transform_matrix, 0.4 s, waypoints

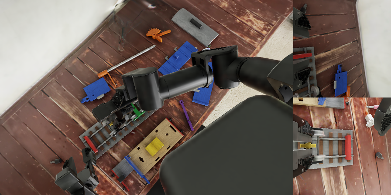R 368 57 125, 7 49 -87, 99 -16 -1, 14. L 370 237 181, 74 -19 -64, -25 -97 0, 44. Camera 180 48 953, 18 -20 -96, -75 -66 0
right matrix: 0.146 0.987 0.066 0.368 0.858 -0.160 0.488 0.057 0.493 -0.015 -0.870 0.125; gripper: 0.014
left matrix: 0.622 -0.252 0.741 0.370 -0.161 -0.968 -0.195 0.237 0.766 0.002 -0.642 0.181; gripper: 0.044

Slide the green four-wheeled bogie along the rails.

right matrix: 0.133 0.988 0.078 0.351 0.852 -0.154 0.501 -0.075 0.507 0.000 -0.862 0.157; gripper: 0.000
left matrix: 0.749 -0.208 0.629 0.351 -0.163 -0.978 -0.129 0.093 0.642 -0.005 -0.767 0.139
